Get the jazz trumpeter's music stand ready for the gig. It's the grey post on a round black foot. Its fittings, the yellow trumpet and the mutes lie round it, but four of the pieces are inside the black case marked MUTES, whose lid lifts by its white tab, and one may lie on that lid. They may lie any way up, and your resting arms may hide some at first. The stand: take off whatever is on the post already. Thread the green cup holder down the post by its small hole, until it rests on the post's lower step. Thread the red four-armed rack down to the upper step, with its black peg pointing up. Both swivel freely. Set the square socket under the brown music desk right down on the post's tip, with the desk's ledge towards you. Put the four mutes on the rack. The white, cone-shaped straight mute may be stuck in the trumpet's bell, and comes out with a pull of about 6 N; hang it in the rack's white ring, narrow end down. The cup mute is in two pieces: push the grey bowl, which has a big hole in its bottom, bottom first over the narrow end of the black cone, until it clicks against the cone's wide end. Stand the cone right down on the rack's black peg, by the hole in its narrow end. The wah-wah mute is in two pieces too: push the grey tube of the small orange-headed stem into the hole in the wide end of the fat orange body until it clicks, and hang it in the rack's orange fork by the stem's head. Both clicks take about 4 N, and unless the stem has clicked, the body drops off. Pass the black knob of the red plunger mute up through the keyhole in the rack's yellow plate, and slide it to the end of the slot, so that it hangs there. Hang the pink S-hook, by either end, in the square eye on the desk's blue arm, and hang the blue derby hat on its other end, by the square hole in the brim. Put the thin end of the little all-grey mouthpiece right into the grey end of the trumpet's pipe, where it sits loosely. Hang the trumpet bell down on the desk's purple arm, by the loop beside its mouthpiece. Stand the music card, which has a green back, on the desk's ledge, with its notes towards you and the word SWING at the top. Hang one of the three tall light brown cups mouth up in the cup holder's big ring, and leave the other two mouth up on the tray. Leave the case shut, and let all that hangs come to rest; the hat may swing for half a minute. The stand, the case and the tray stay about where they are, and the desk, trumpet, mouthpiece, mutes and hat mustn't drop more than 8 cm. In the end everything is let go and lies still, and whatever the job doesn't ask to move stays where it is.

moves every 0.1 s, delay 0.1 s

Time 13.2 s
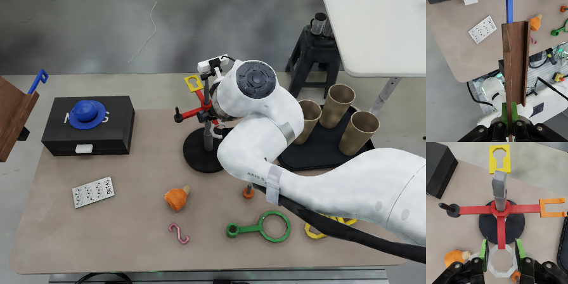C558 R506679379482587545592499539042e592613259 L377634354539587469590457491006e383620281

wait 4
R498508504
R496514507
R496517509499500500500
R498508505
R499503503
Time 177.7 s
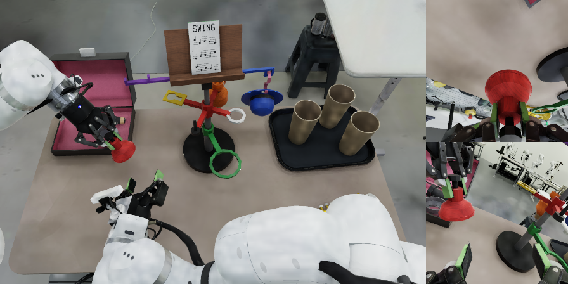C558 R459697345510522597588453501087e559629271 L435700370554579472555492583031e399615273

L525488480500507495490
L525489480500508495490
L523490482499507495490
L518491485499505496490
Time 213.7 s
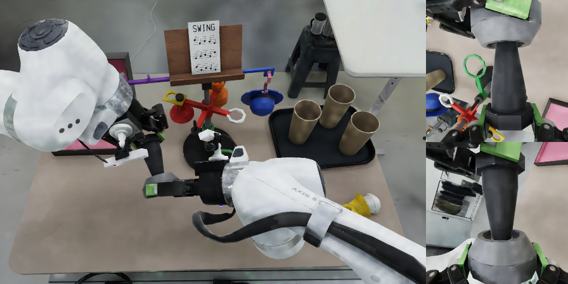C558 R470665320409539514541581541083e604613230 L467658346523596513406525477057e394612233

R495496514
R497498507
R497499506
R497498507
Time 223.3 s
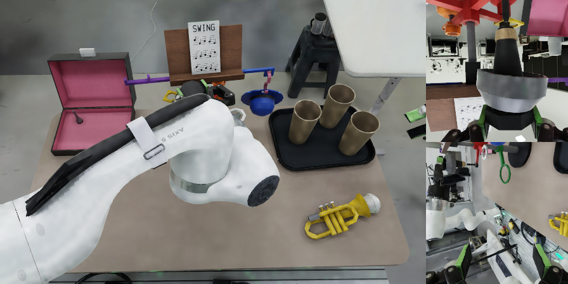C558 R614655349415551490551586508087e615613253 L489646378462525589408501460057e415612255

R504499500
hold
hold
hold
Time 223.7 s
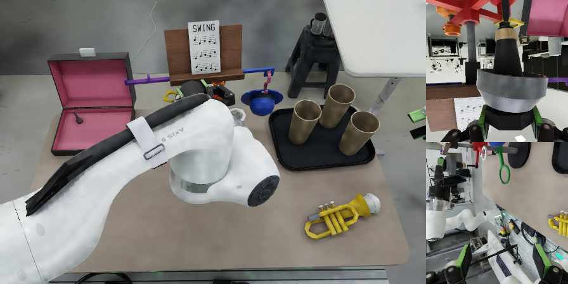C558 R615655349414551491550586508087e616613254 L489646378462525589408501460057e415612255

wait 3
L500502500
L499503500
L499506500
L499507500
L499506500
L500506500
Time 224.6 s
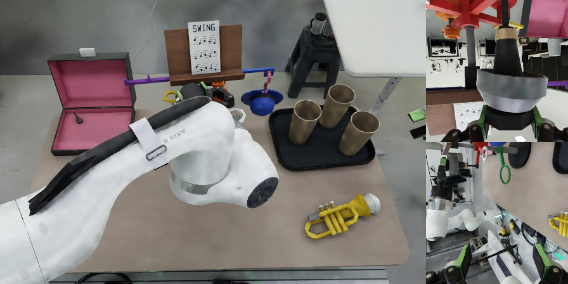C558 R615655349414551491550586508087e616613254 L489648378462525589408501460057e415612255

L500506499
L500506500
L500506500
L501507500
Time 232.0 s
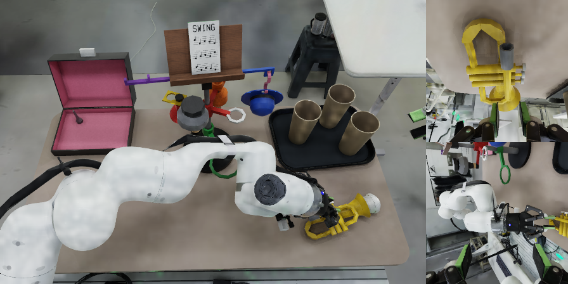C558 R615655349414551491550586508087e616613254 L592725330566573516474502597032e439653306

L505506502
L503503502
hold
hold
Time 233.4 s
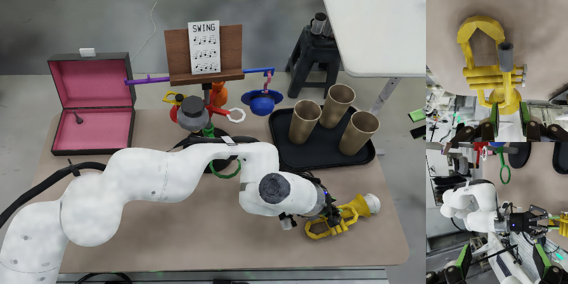C558 R615655349414551491550586508087e616613254 L596729331566574515475503597032e441659308

L508506502
L505502502
L504504502e502511503
L506507500e503514504
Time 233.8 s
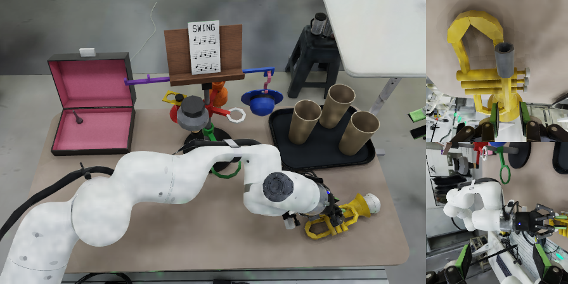C558 R615655349414551491550586508087e616613254 L598731332566573514476504597032e443664308

L506506502
L505504501
L505502500
L505504500
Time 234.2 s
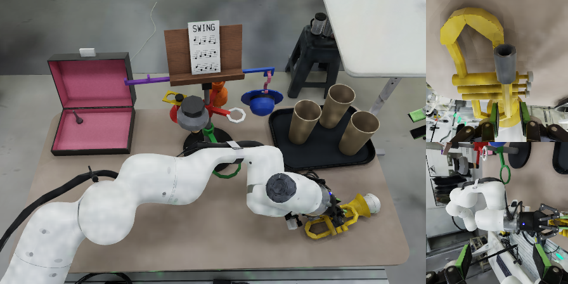C558 R615655349414551491550586508087e616613254 L601734332566573514476504597032e445668309

L503503502
hold
L500499500500500500469
L500499499500500500469
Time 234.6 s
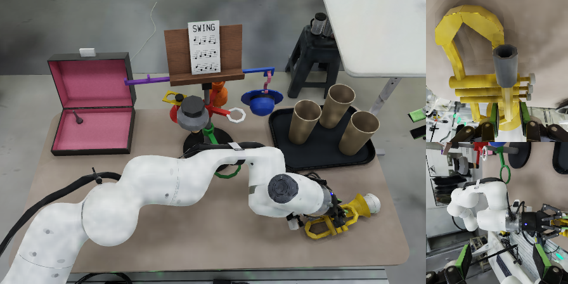C558 R615655349414551491550586508087e616613254 L602735333566573514476504597029e446670309

L500499500500500500471e497504503
L500499500500500500482e497504503
L499500501500500499489
L499500500500500499489
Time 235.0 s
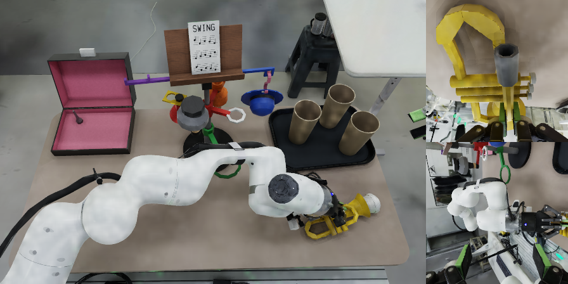C558 R615655349414551491550586508087e616613254 L602735333567573514476504597012e445670309

L500500499500500500489
hold
hold
hold
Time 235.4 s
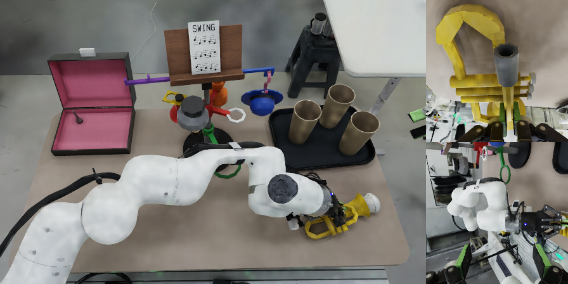C558 R615655349414551491550586508087e616613254 L602735333567573514476504597012e445670310

hold
L500490500
L500479500
L495467500501498499490
L490464500501497499490
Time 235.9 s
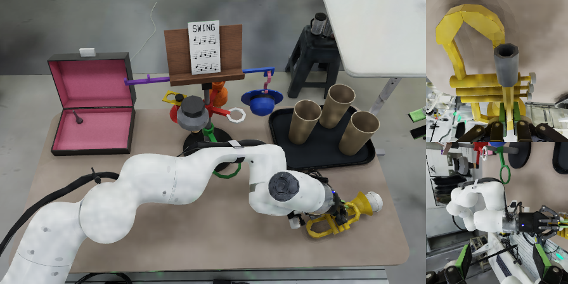C558 R615655349414551491550586508087e616613254 L602730333567573514475504597012e444668309

L490476499501497499490
L484483499502494498490
L478485498503491497490
L471478498505489496490
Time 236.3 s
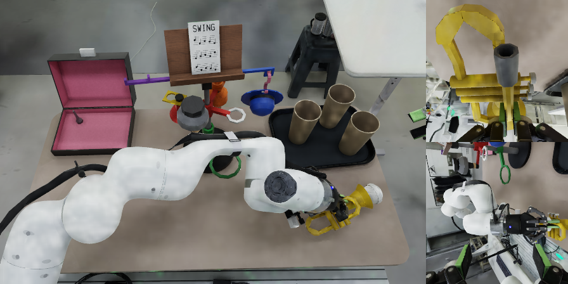C558 R615655349414551491550586508087e616613254 L597720333567571520468503595012e439658308

L470476500504489496490
R486499499497501497493 L472480499504489496490
R472498497495503495493 L472481499504490496490
R462497497496503493495 L472479499504490496490
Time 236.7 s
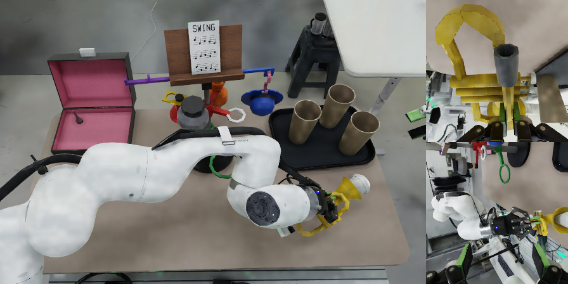C558 R612654348415552490552585505082e615613252 L585711332566566535453499588012e432642301

R465498495496504493500 L472478498503490496490
R467499496496504493500 L471480499503490496490
R466499497496503493500 L471480499504490496490
R466498497495503493500 L471480499504490496490
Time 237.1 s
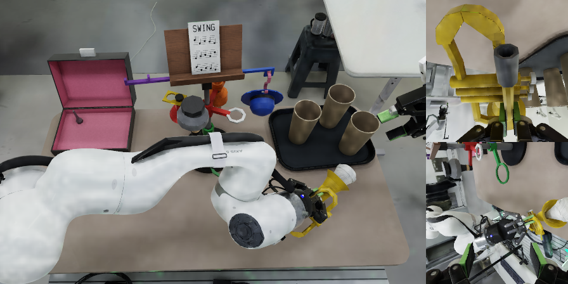C558 R597653347420560490560580497080e614612242 L573703332564560548441498581012e425629290

R467498497495504494500 L472480499503490497490
R466498497496504494500 L471479499503491497490
R466498496496504493500 L471479498503492497490
R466498497496503493500 L471480496502493497490
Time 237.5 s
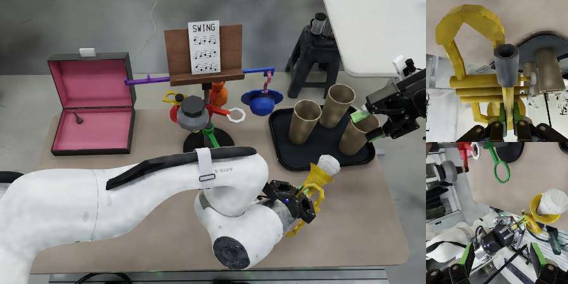C558 R582652346426566489567573488080e612612237 L561695332559555559430498572012e420619274

R466498498496503493500 L472480496502493497490
R467499497495504493500 L472479497502494498490
R467498496496504493500 L472479496502495498490
R468497497496503494500 L472478495501495498490
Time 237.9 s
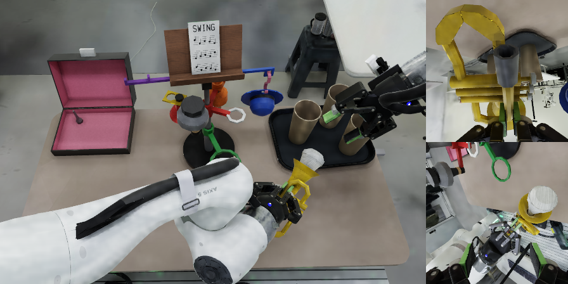C558 R568651344432572488573565480080e610612235 L550687330555551566424498565012e416613253

R471497498496503494500 L472478495501496498490
R474498499497503495500 L473478494500497499490e485501459
R476498499497503495500 L473478493500498499490e480502468
R478499498497502496500 L474478493
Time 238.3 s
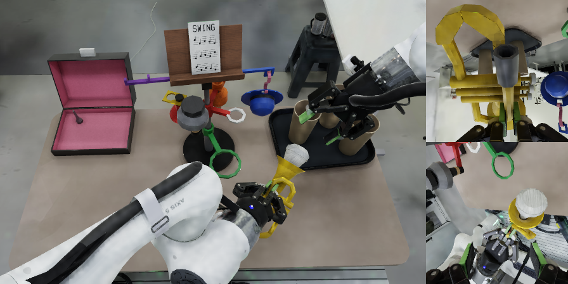C558 R556650343437576486577558473080e608612235 L538679327552549570420499561012e413613232

R480498499497502496500 L474476492500499499490
R482499500498502496500 L474476491
R483498500498501496500 L474477490
R487499500499501497500 L476478490
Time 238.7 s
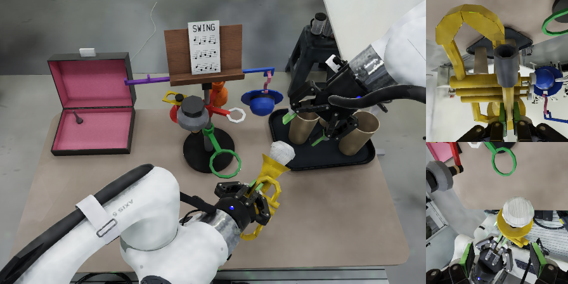C558 R547649342441579484579553469080e606612236 L528671324552549570420499560012e402614224

R491501500 L480480492499501499490
R495502499500501499500 L484483493
R495501499 L487486496
R496500499500501499500 L492489497
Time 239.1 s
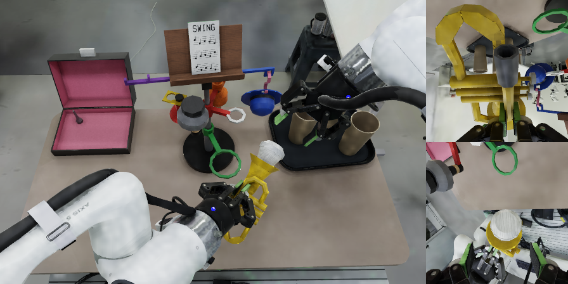C558 R544649342443580483580551468080e606612238 L520665321552550569420500560012e391615221

R495503499 L497493498
R493506499 L499497500
R494506499 L500497501
R496504499 L500495501
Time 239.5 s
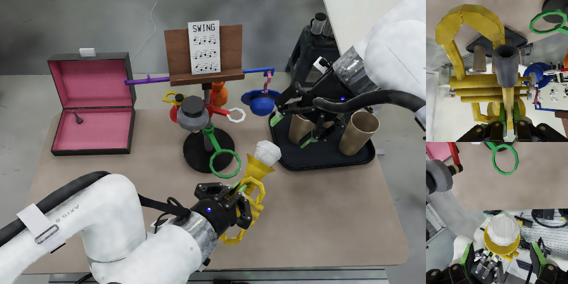C558 R542651342443580483580550467080e605612237 L519664320552550569420500560012e388615220

R497504498 L500495501
R496505498 L500495501
R495505498 L500497500
R495504499 L500498500
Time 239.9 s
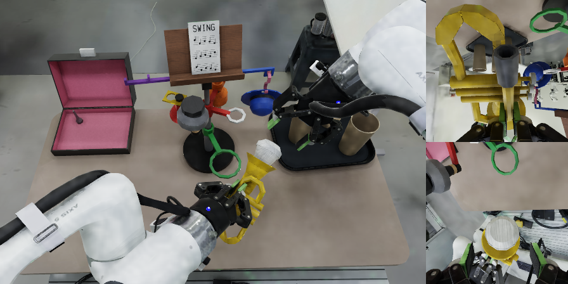C558 R540653342443581483580550467080e605612237 L519663320552549569420500560012e388615220

R496503499
R498502499
hold
hold
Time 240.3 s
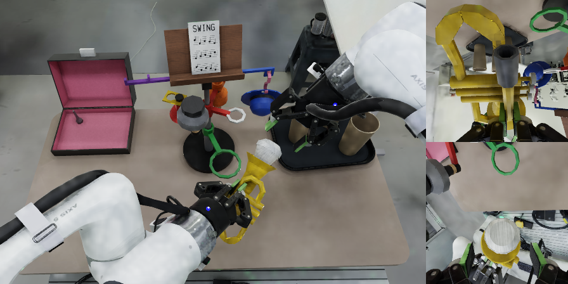C558 R540654341443581484580550467080e605612237 L519663320553549569420500560012e388615220

hold
hold
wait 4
R495507498501501499500
R491513497502502499500
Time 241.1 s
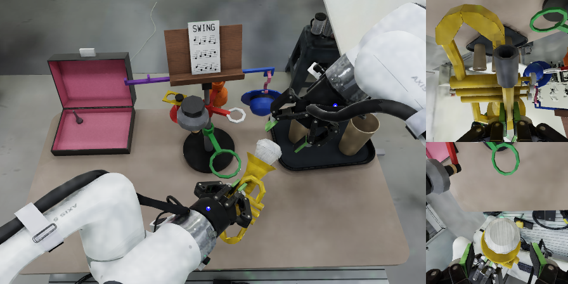C558 R539654341443581484580550467080e605612236 L519663320553549569420500560012e388615220

R489515496502502499500
R495508498
R497505499
R496506499
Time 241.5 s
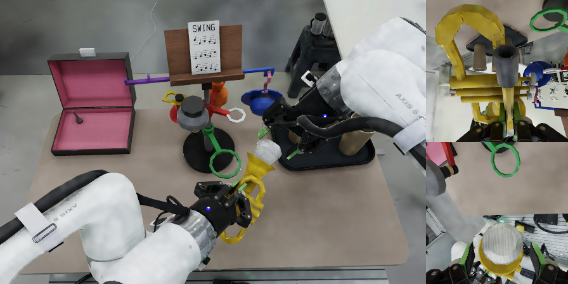C558 R536659340444582487580550467080e605612233 L519663320553549569420500560012e388615220

R495507499
R495506499
R498503500
R498504500
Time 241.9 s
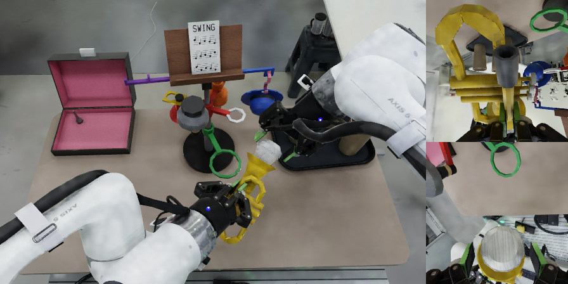C558 R534661340444582487580550466080e605612233 L519663320553549569420500560012e388615220

R497504500
R496505499
R497503499
hold
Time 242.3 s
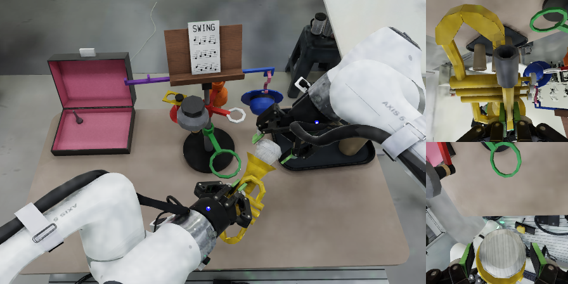C558 R533663339444582487580550466080e605612233 L519663320553549569420500560012e388615220

R500500500501500501460
R500500500500500500460
R501500500500500500460
R501500501500500500460
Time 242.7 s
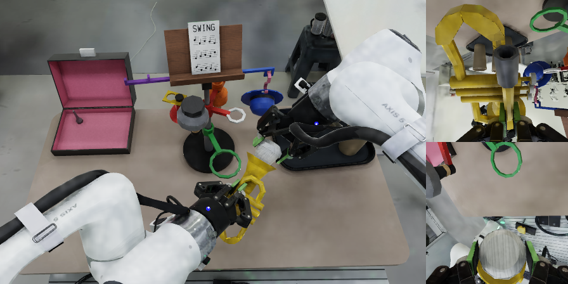C558 R533663339443581487580550467064e605612233 L519663320553549569420500560012e388615220

R501500501500500500460
R500500501500500500460
R500500501500500500460
R503498504
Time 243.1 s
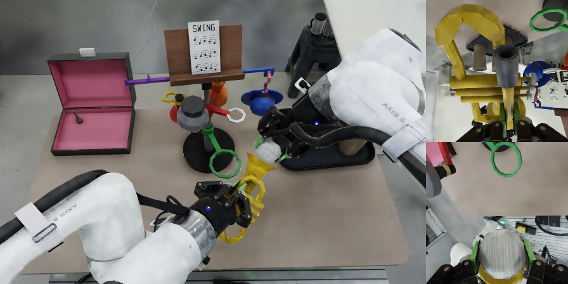C558 R533663339443581487580550467061e605612233 L519663321553549569420500560012e388615220

R506495508
R508493511
R508493510
R507492510
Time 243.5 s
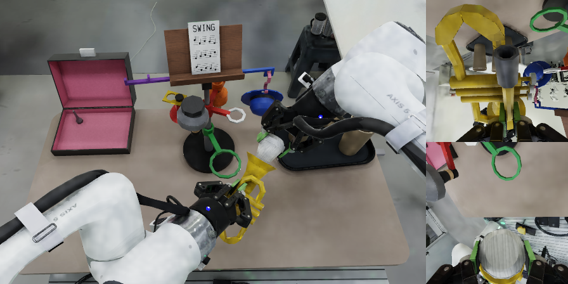C558 R535661342443581487580550466061e605612235 L519663320553549569420500560012e388615220

R509490511
R513487516
R515485519
R515484520
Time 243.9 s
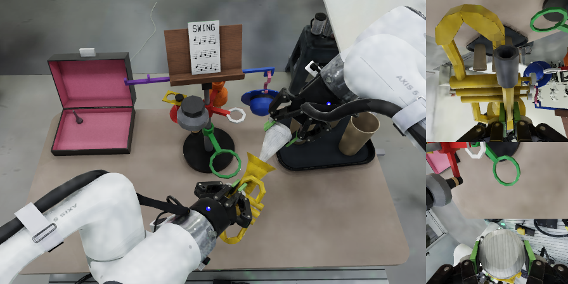C558 R540657348443581488579550466061e604612240 L519663320553549569420500560012e388615220

R514484519
R508491511
R502496503
R498500498
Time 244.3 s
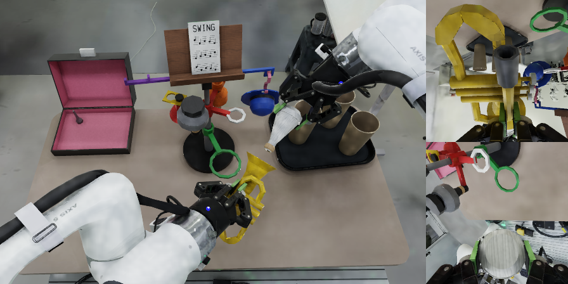C558 R545652355443581487580550466061e604611247 L519663320553549569420500560012e388615220

R499499498
R499499498
R499499498
hold
hold
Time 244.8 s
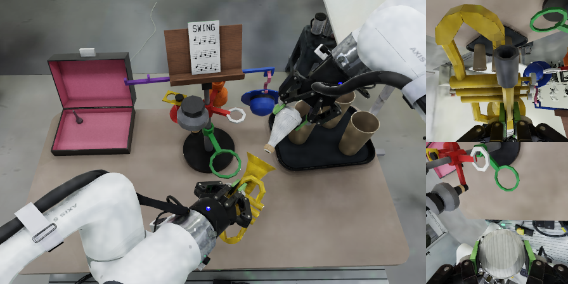C558 R545652354443581487580550467061e604611246 L519663320553549569420500560012e387615220

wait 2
R495501505506498497490 L492496504495497498490
R491503510511496495490 L484493508491493497490
R487505513515495493490 L477489510488490496490
R488506514516495493490 L476488509487489495490
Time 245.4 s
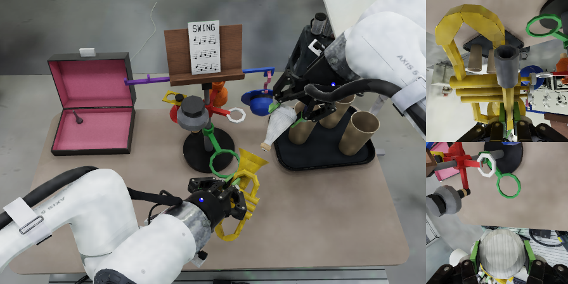C558 R542653357448585494583549476061e603611245 L514661323549554569416509553012e384616222

R488506516516495492490 L476489510486489495490
R487506515516495492490 L476491511486489495490
R488506516516495492490 L476491511487490496490
R488506515517495492490 L476490510487490496490
